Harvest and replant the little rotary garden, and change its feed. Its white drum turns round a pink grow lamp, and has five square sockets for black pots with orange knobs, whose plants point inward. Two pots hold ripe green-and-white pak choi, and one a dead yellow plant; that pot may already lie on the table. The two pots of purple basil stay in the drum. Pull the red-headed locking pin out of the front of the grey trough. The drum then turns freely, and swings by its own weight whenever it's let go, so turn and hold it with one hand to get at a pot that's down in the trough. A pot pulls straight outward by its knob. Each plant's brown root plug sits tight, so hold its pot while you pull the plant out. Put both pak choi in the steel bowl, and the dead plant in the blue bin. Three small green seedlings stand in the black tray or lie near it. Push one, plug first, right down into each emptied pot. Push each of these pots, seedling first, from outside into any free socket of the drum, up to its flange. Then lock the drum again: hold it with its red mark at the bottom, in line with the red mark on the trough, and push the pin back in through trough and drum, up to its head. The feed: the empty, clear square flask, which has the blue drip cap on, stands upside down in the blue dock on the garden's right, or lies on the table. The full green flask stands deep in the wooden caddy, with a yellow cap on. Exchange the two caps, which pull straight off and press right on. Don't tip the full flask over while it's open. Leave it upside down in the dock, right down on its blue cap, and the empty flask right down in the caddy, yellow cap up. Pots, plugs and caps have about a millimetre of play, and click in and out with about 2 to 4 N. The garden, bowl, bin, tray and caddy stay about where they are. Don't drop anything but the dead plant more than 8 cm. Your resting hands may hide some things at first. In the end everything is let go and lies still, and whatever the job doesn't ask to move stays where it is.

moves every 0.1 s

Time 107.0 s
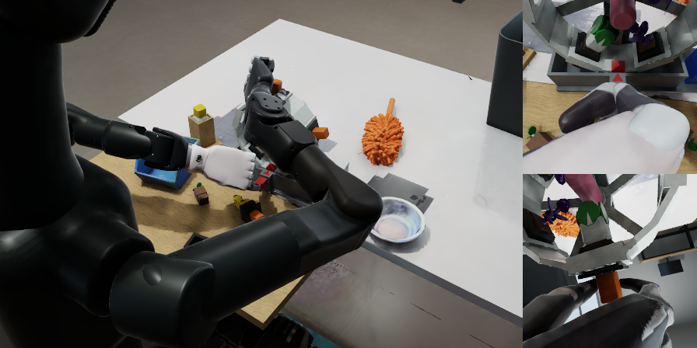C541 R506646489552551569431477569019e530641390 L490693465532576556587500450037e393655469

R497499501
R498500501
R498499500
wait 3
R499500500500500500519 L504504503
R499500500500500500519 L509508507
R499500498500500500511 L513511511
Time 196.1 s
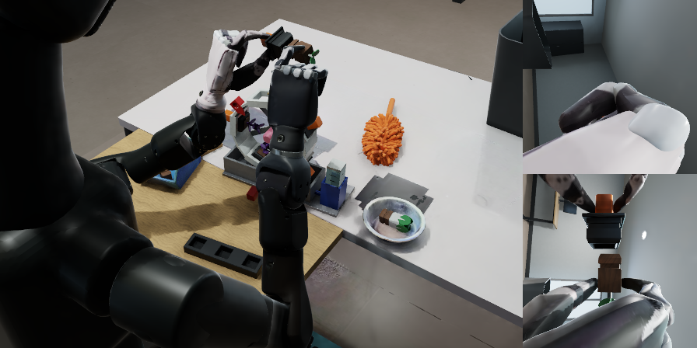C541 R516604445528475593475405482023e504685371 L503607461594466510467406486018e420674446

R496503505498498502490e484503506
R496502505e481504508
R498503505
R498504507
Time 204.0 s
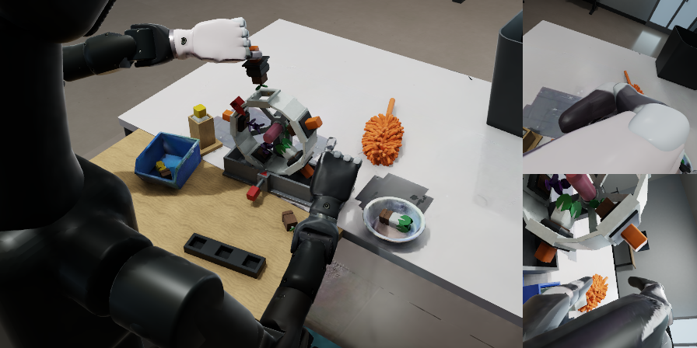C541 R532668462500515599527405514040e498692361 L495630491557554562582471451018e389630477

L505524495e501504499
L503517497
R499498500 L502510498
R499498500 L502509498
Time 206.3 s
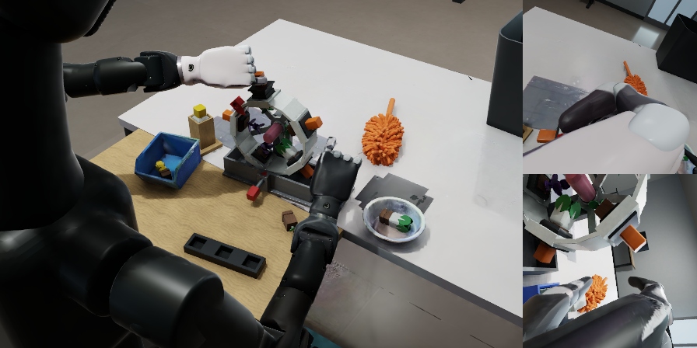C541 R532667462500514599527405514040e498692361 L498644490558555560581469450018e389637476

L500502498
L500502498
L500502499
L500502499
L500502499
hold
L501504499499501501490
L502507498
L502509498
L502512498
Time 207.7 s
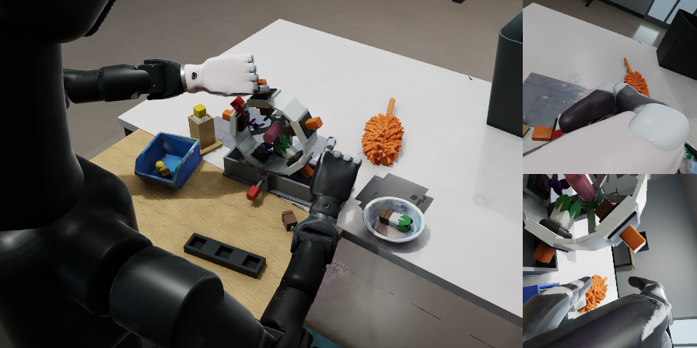C541 R532667462500514599527405514040e498692361 L499648489559555560580469449018e390639475

L500503499
L500503500
L500503499
L500503499
L500503500
L500503500
L500503499
L500502498
L500502499
L500503500
L500503499
L500502498
L500502499
L500502500
L500502500
L500502499
L498503500498501498490
L495504502496501495490
L490507506493500490490
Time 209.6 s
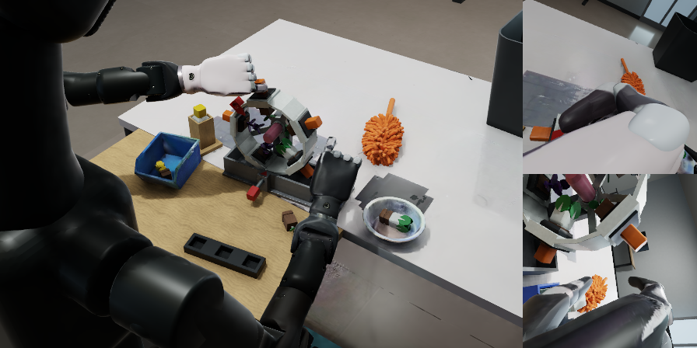C541 R532667462500514599527405514041e498692361 L498648489563553557578463449018e388642474

L486509508491499487490
L485512508490499485490
L485513509490499485490
L486514508490499485490
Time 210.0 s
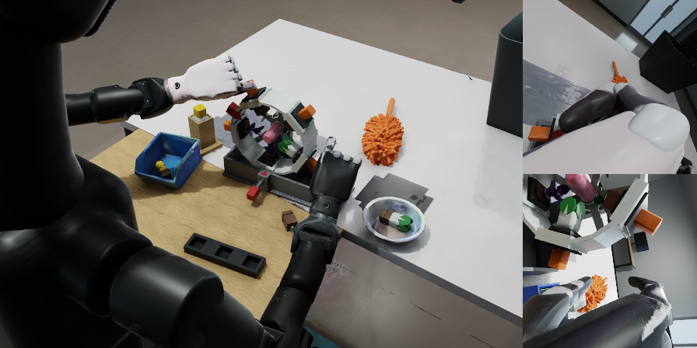C541 R532667462500514599527405514041e498692361 L492651493574545551567440456018e383652470

L487515507490500485490
L489516507490500485490
L490517506490499486490e501534480
L492517505491499486490e505534478
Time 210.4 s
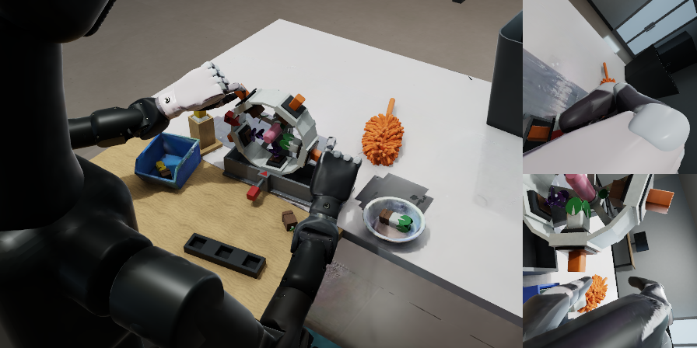C541 R532667462500514599527405514041e498692361 L487655496583533545551421465018e381663464

L492517504491500486490
L496514502493500490490
L499510500496500494490
L502503498498501497490
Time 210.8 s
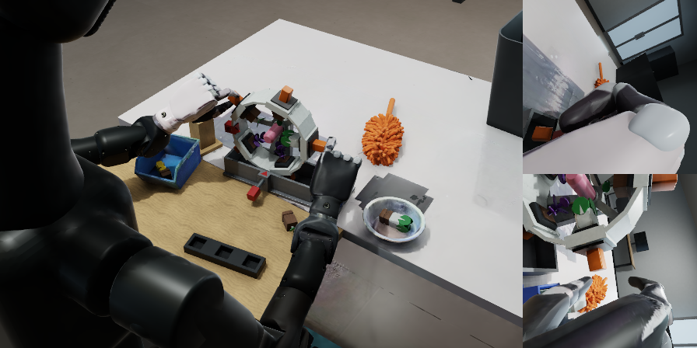C541 R532667462500514599527405514041e498692361 L484660498586525543539412473018e383671459

L503499497
L504497497
L504497497
L504497497
L504497497
L504497497
L504497497
L504498497
L504498497
L503497497
L503497497
L503497497
L503498497
L503498497
L503499497
L503499497
L503499497
L503499497
L503499497
L503499497
L503499497
L503499497
R499502504499500499500 L502498498
R498505507 L501498498
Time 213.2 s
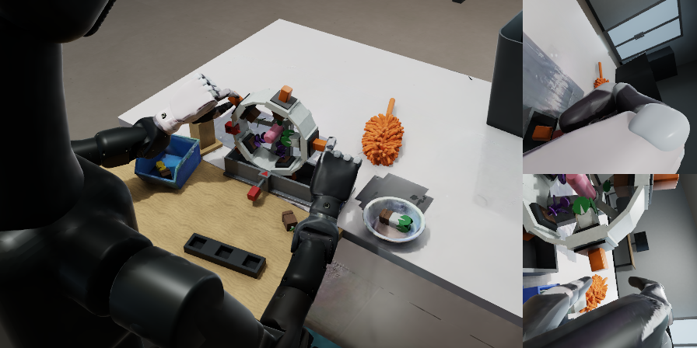C541 R532668463500514599527405514041e498692362 L484660498587525543539412474018e383671459

R497507512 L501498498
R494509515499500498500 L501498498
R494508516 L501498498
R495505515 L501497498
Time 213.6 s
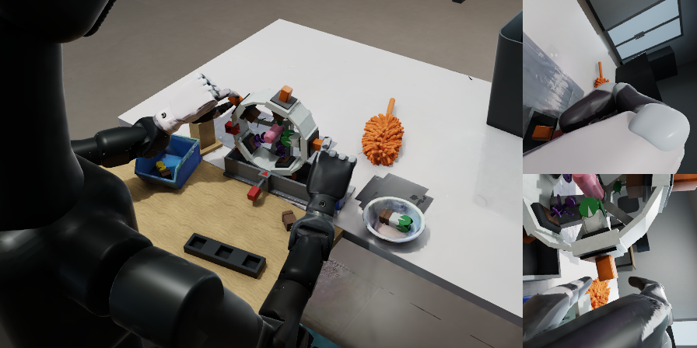C541 R531671467500515599525404515041e498691365 L484660497587526543539412474018e383671459

R496503513 L501498498
R496502511 L501498498
R498501506
R499500503 Le501504497
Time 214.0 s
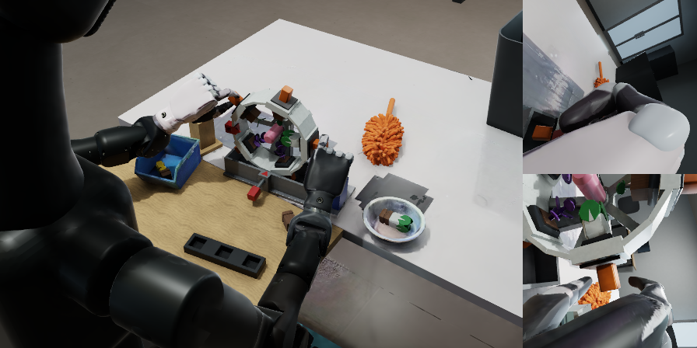C541 R530672470500515599525404515041e498689368 L484660497587526543540412473018e383671459

Le501504497
hold
hold
hold
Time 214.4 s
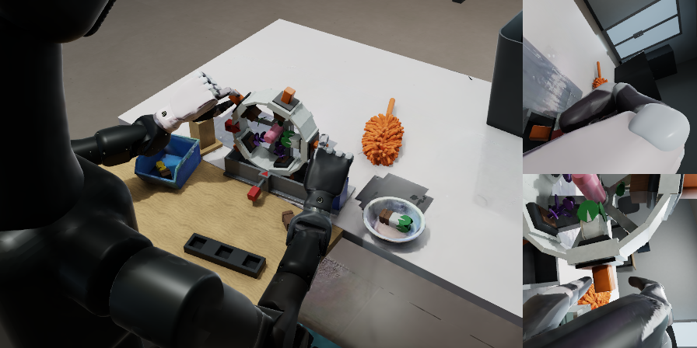C541 R530672471500515599525404515041e498689369 L485659497587525543539412472018e384671458

hold
hold
hold
hold
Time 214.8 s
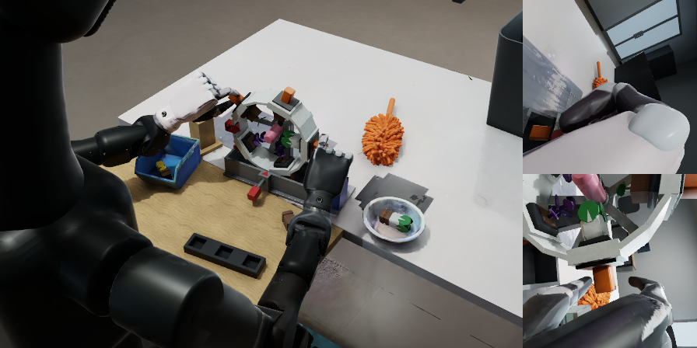C541 R530672471500515599525404515041e498689369 L485659497587525543539412473018e384672458

R500500500500500500460 L500501500500500500527
R500500500500500500460 L500501500500500500527
R499499500500500500484 L499500501501500500517
R500499500500500500484 L496498507501498500505
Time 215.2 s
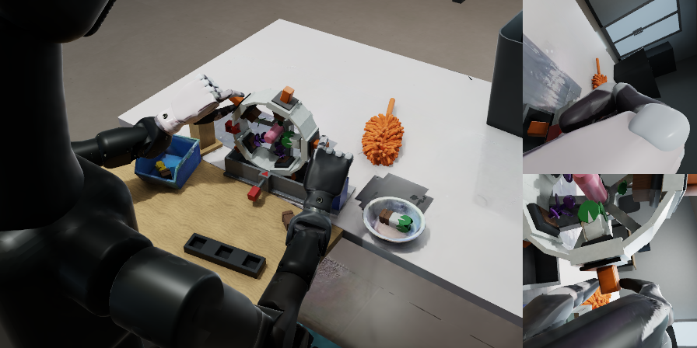C541 R530672471500516599525404515021e498689369 L486660495588525541538412472036e384672458

R500500500500500500484 L497498507
L497498506
L497498505
L493497501
L488495498
L481491498501497502500
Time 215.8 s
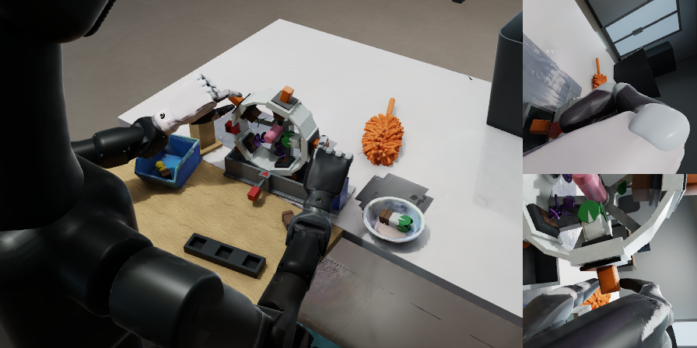C541 R530672471500515599525404515021e498689369 L483659494587526541540413472036e381672458

L476488501501495505500
R499496500498500497490 L479490498503497507500
R498492501496500494490 L484495493504500508500e478494500
R496486501494499488490 L489508478505506512500e479493500
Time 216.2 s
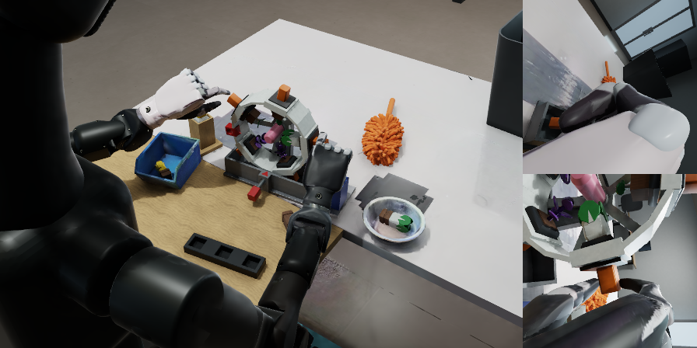C541 R529671471502518598522404517021e498689368 L478656493583532545548418470036e373669458

R496483502491499484490 L492519465506512516500
R494481503490499483490 L503534461505511521500
R494480503490500483490 L513543462505508525500
R493480504490499483490 L521546461511505526500
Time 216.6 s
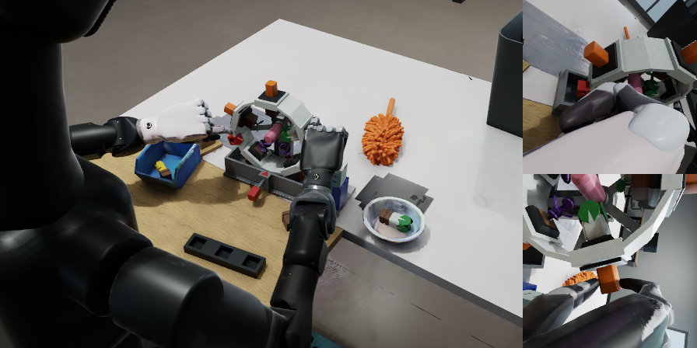C541 R527662472508531595498405531021e505687367 L479673478572557539569442456036e369666460

R492481505491499482490 L526542461517503525500
R489482506491499482490 L524540460522501522500
R488483506490499482490 L521536459526500519500
R487484507489498482490 L515529463522498513500
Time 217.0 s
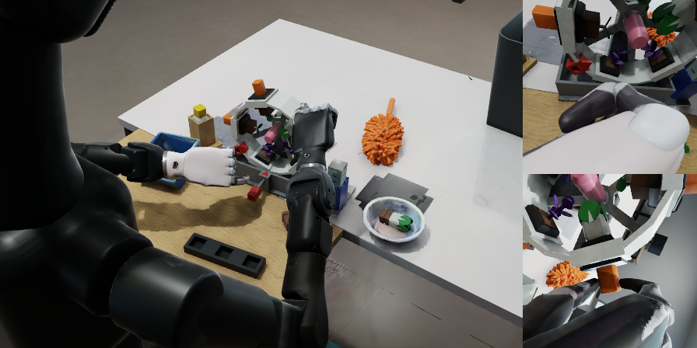C541 R524656474517541590476413544021e512683369 L486691465551560562583485446036e380669460

R486484508490498482490 L511522467518498509500
R485485508490499482490 L506515477512498506500
R484486509490499483490 L503510483506499503500
R483487509490498483490e522474513 L501504492
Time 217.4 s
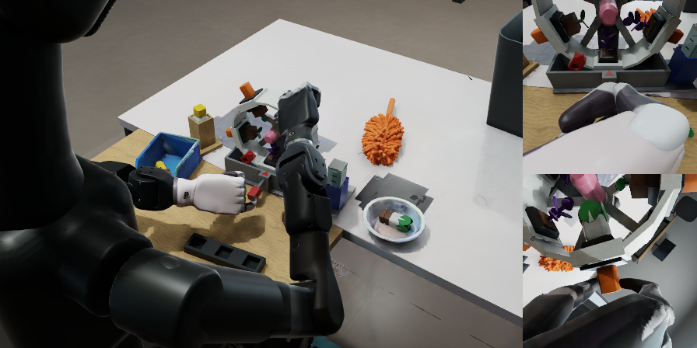C541 R518650477527548584457428555021e517676373 L489696457545552572585499447036e386673457

R482488510489498482490e523470514 L500502497
R481490510489498481490
R481491510490498481490
R481493511490498482490
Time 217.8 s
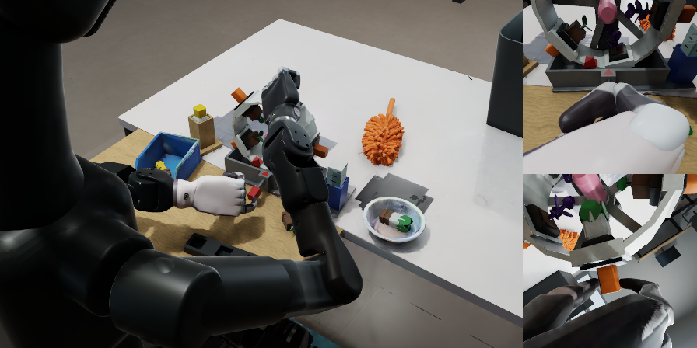C541 R513647481539551577442449563021e524665380 L489696457545552572585500447036e387673457

R480495511489499482490e515462521
R480496511489499482490e514458521
R480497510489498482490
R485499508492498486490
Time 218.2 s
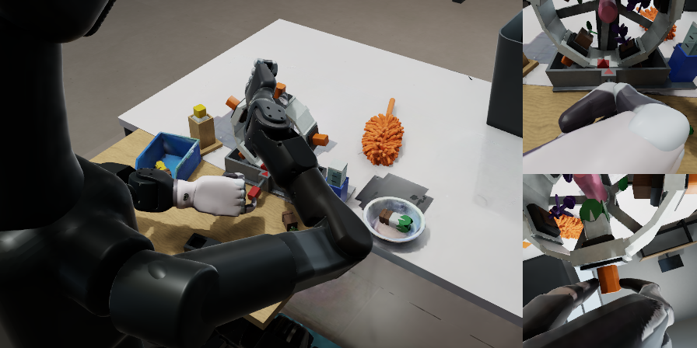C541 R506645484550550570433472568021e527653387 L488696457545552572585500447036e387673457

R488501506494499491490e504474512
R493501503496499496490e505481507
R497501501498499498490
R499502500
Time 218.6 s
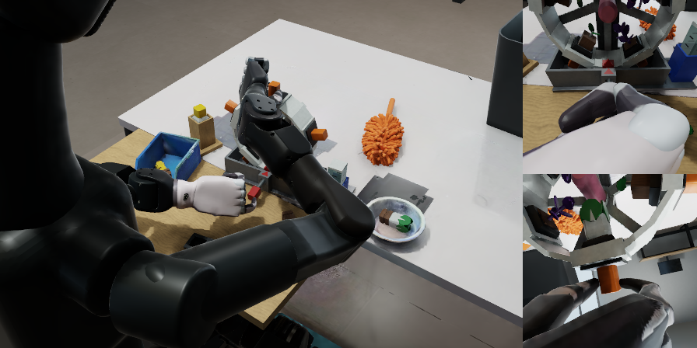C541 R504645486553550569431478569021e528648389 L488696457545552572585500447036e387673457

R499503500
R499502500
R499503500
R499502500
R499502500
R499502500
hold
R499502500
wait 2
L502503503
L504505507
L507508511499499501500
L509509514
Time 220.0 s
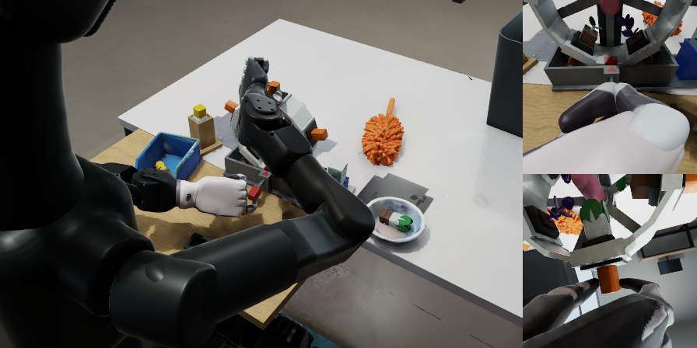C541 R504645486553550569431478569021e528648389 L489700460543554572585501448037e387674457

L510507513
L509505512
L508503510
L507502508
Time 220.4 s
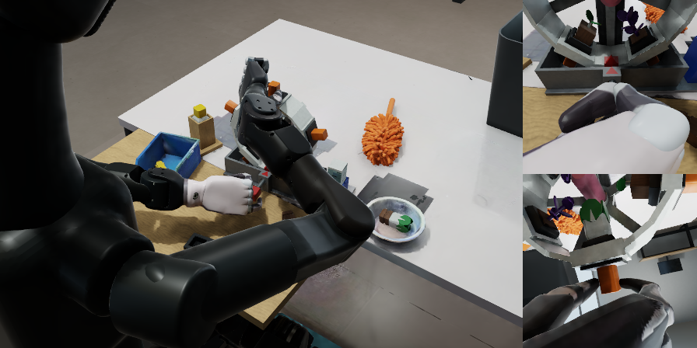C541 R504645486553550569431478569021e528648390 L491703464543554573586501448037e389674457

L505500505
L504498502
L503497500
L503497500
L502497500
L502497500
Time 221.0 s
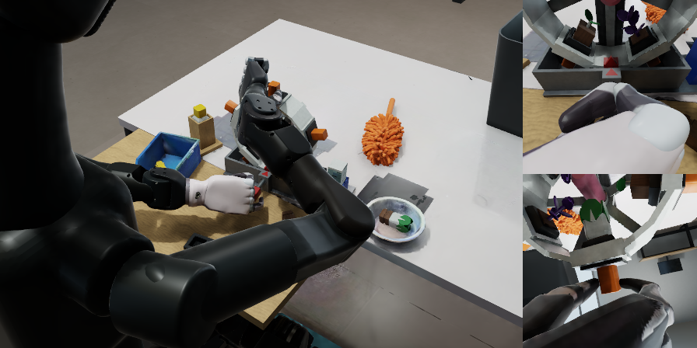C541 R504645486553550569431478569021e528648390 L492703465543554573586501448037e390674457

L502498500
L501498500
hold
hold
hold
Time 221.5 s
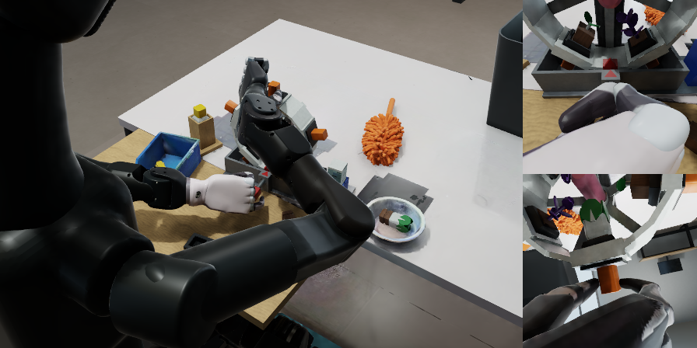C541 R504645486553550569431478569021e528648390 L493703465543554573586501448037e390673457

L500500500500500500461
L500500500500500500461
L500500500500500500485
L500500500500500500485
L500500500500500500485
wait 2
L500499500499500501490
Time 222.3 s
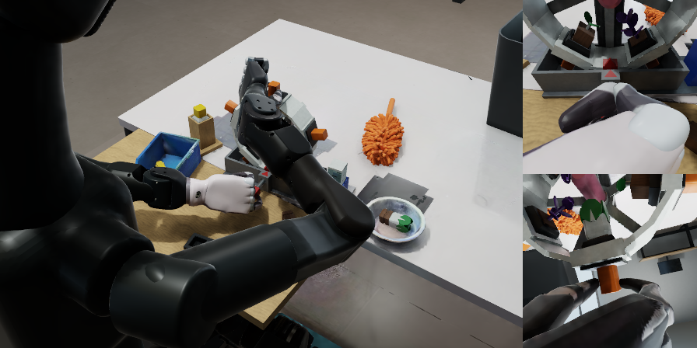C541 R504645486553550569431478569021e528648390 L493703465543554572586500448019e390673457

L500498500497499502490
L500498501497499502490
L500498500497500502490
L500498500497500503490
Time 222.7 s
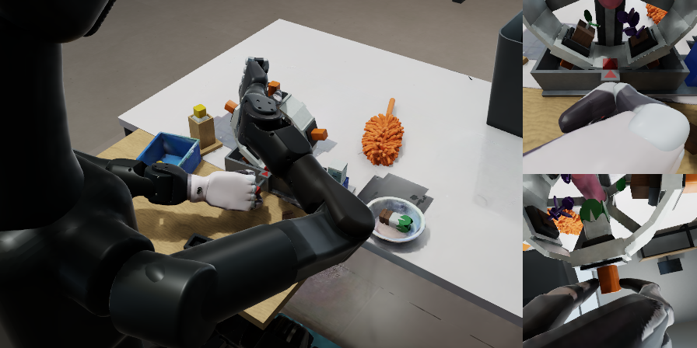C541 R504645486553550569431478569021e528648390 L493702465541558570586500449019e391672458

L501498500497500503490
L500498499496499502490
L500498499496499502490
L501498501498500502490e504491507
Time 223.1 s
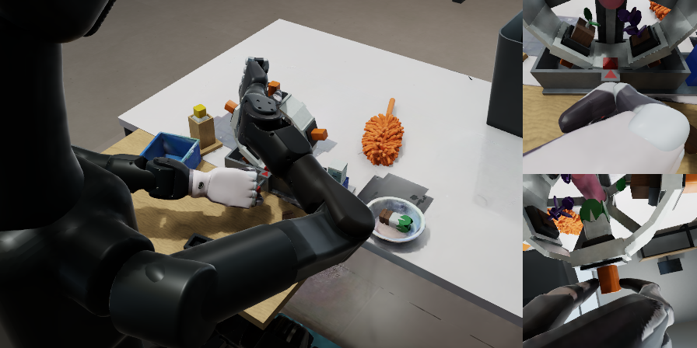C541 R504645486553550569431478569021e528648390 L493701465539563567587499450019e391671459

L502498503499500502490e504489508
L503498505
L504498507
L504499507
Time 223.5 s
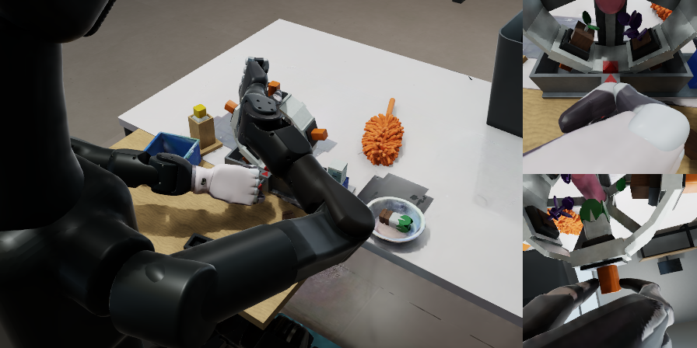C541 R504645486553550569431478569021e528648390 L494701466538564567587501450019e393669461

L504500507
L503499504
L502499502
hold
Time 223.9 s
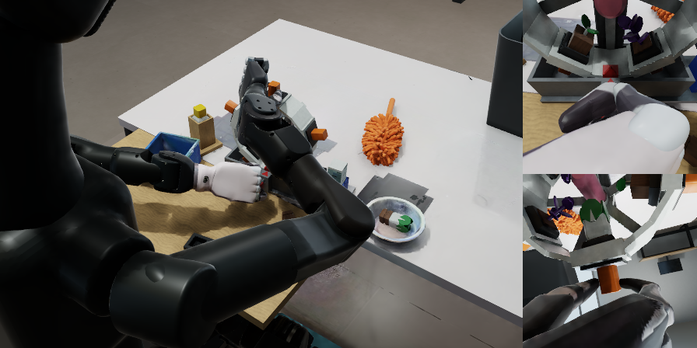C541 R504645486553550569431478569020e528648390 L495701468538564567587501450019e394668461

hold
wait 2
R500501499499500500528
R500501500499500500528
R500500500500500500517
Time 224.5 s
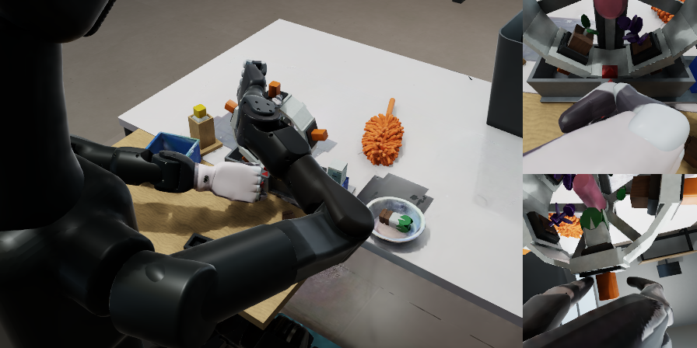C541 R503647485552551568430480569038e527648390 L495701468538564567587500450019e394668461

R503494500502501500505
R503495500
R504495500
R503496500
R499493496
R494490492
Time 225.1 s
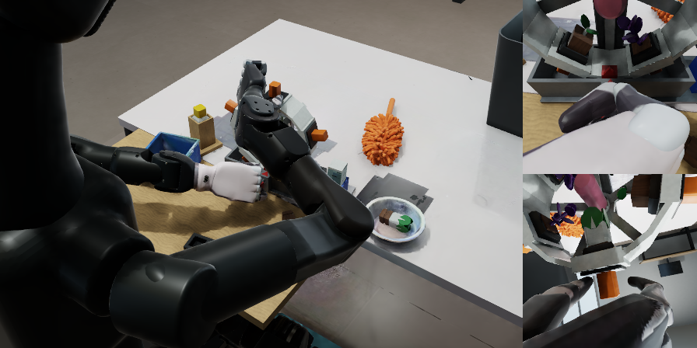C541 R503646484553551568431479569039e528648390 L495701468538564567587501450019e394668461

R491481488e509480501 L501500503
R490474487e512471502 L503500506
R495472487503496506500 L505500508
R497477488503492515500 L505500509
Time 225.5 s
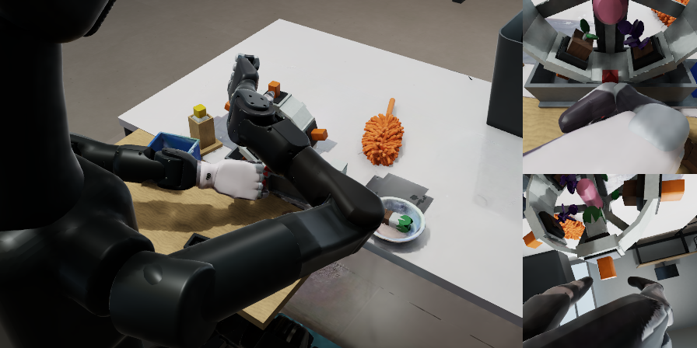C541 R498640479545555570430474566039e532643388 L496701470538564566586500450019e395667462

R506490478502490525500 L503500505
R513498469500490533500e526513457 L501500503e502494504
R529510464499495537500e525523446 L500500502e502494504
R542516463499500537500 L500500502
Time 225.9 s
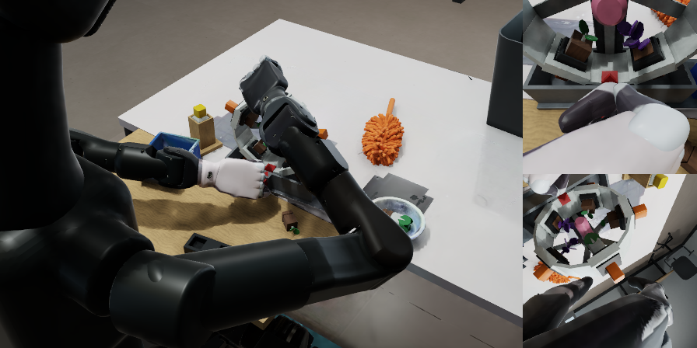C541 R499639470509567574437447556039e539647376 L497701471538565566586500449019e395666462

R548524462499504539500
R551529461499506539500
R552531461500509539500
R552532460500511539500
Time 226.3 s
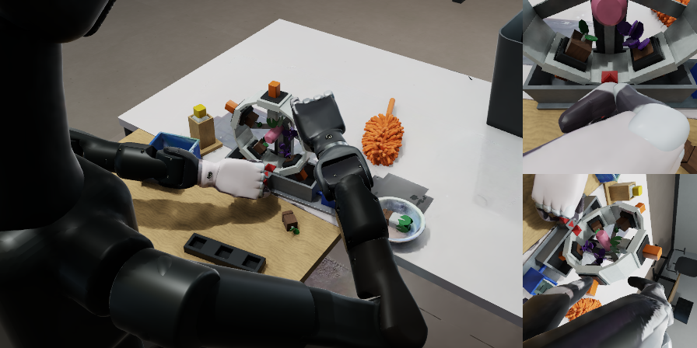C541 R518646454471559575484420557039e540663351 L497701471538565566586500449019e396666463

R549531460502512538500
R547530460502514536500
R539526464502512529500
R532522469502510523500
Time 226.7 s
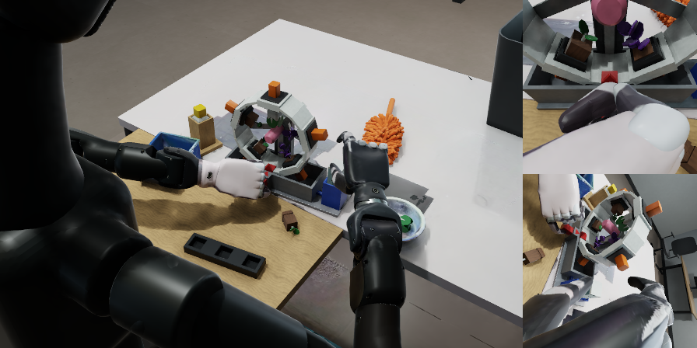C541 R534655440459540582530421553039e534674334 L497701471538565566586500449019e396666463

R522515479502508516500
R515509486501506510500
R507503494501503505500
R504499498
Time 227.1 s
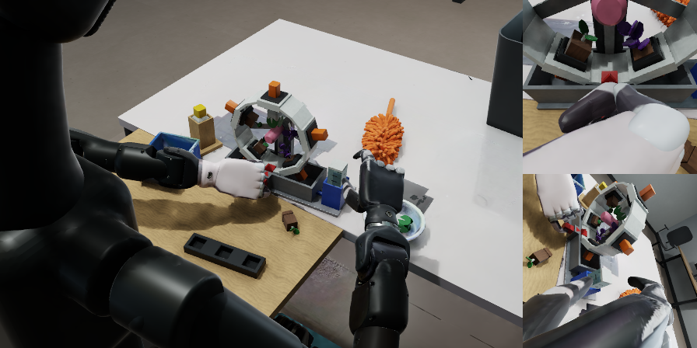C541 R539658435459534585542425551039e531677329 L497701471539564566586500449019e396666463

R502497500
R502497500
R502497500
R502497500
R501497501
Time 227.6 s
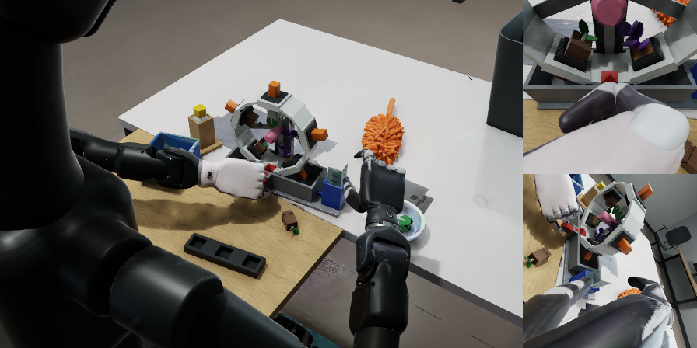C541 R539658435460534585543425550039e530677329 L497701471539564566586500449019e396666463

R500498501
hold
L500500501500500500530
L500500501500500500530
L500500501500500500518
L499501497499501500505
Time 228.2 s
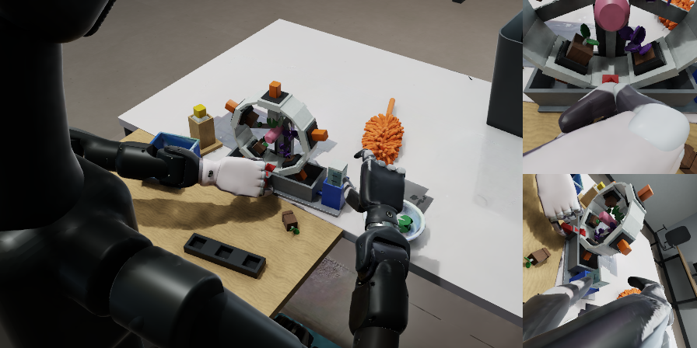C541 R539658435460533585543425550039e530677329 L497701472538564567587500450039e396665463

L499501497
L499502498
L499502499
L497497494
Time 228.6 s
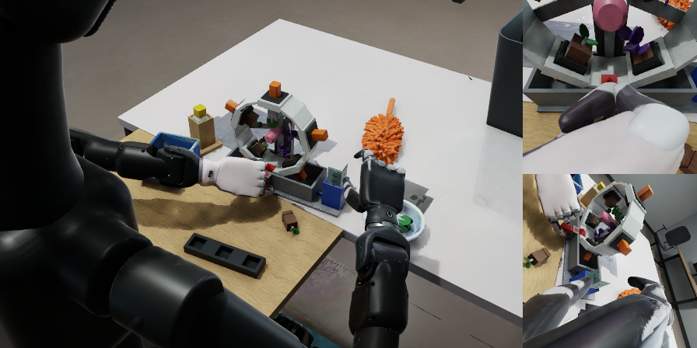C541 R539658435460533585543425550039e530677329 L497700471539564566586500450039e396665463

L494491490
L490484483
L486480480
L490469481494505499500
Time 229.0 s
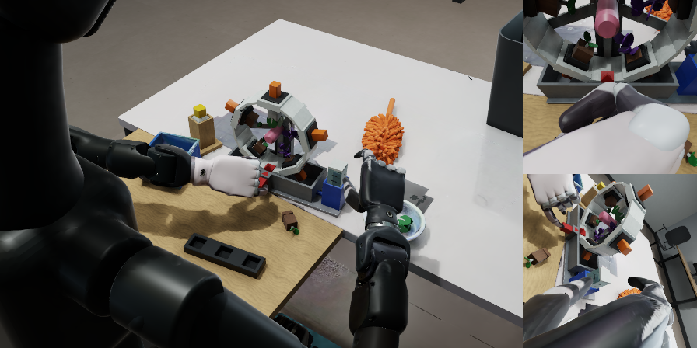C541 R539658435460533585543425550039e530677329 L494694465539564566586499450039e394664464

L494460485489508497500
L503441499487505495500
L511430504484503494500e506457522
L516422511489500495500e513450522
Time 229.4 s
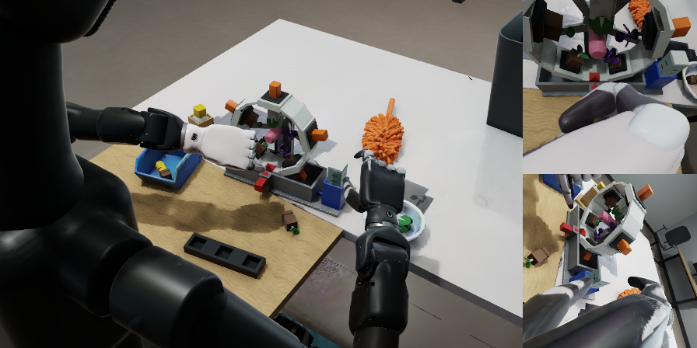C541 R539658435460533585543425550040e530677329 L495674460546577543582482445039e393652470

L515421516495497497500
L515426525508495498500
L515434533519494498500
L512447532523495500500
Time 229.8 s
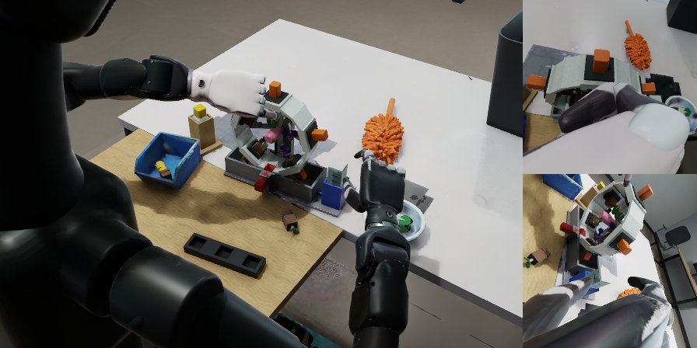C541 R539658435460533585543425550040e530677329 L500648470545571555585486449039e399635475

L508457529524497501500e509450506
L505473519518498502500e504458504
L502480514512499501500
L501489506506500501500
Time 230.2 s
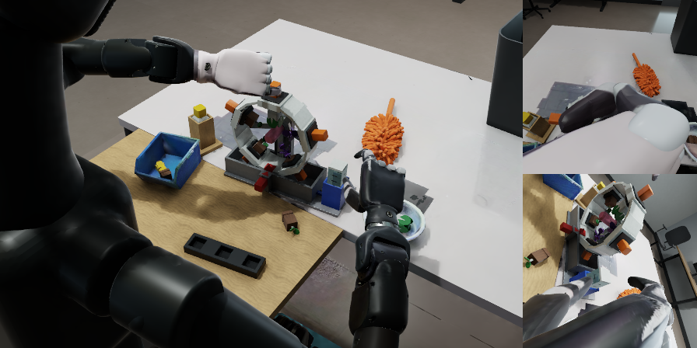C541 R539658435460533585543425550040e530677329 L502638477542558570586499449039e401622477

L500496503
hold
hold
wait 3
L502504504
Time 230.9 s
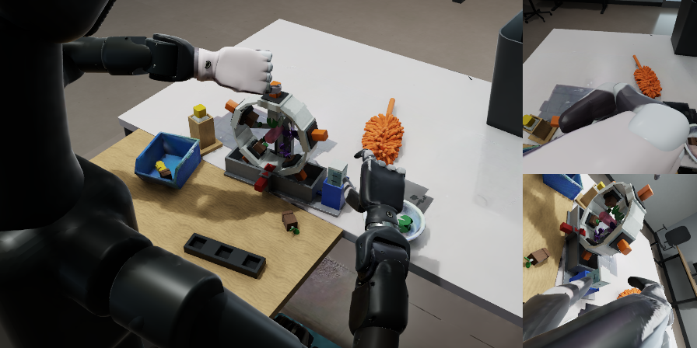C541 R539658435460533585543425550040e530677329 L502638477542557570586500449039e402621477

L504508507
L506513511
L508517513500500501500e504497499
L507519511e505495499
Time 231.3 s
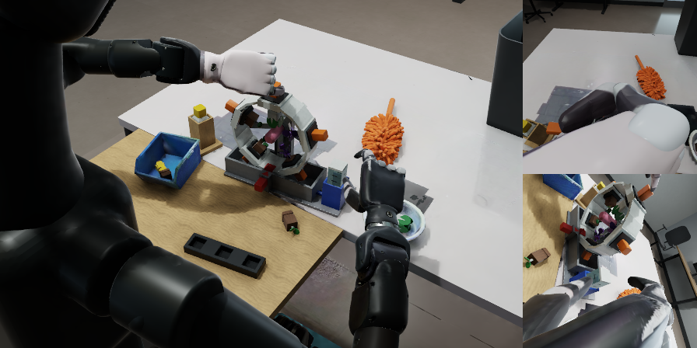C541 R539658435460533585543425550040e530677329 L504643482541558571586501450039e402622476

L506514510
L506508507
L505507506
L503505503
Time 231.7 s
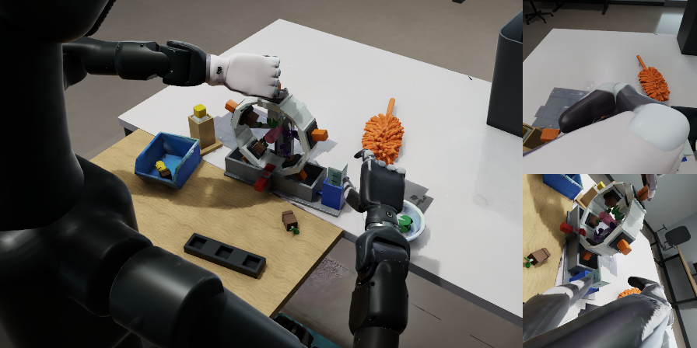C541 R539658435460533585543425550040e530677329 L505645486541557571586501450040e403621476

L501504500e502497500
L501502499e501497500
hold
L501498498
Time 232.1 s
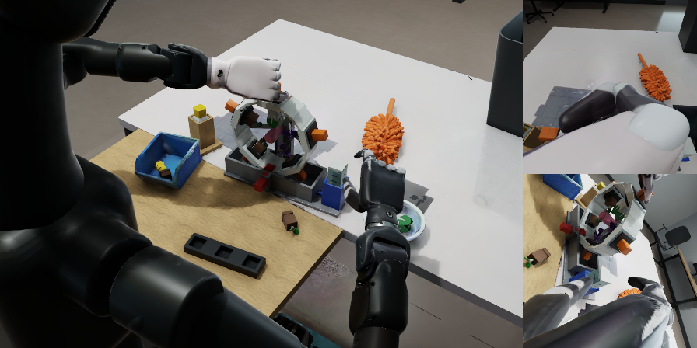C541 R539658435460533585543425550040e530677329 L505647486540557571586502450040e403621476

L501499499
hold
hold
L500500499500500500460
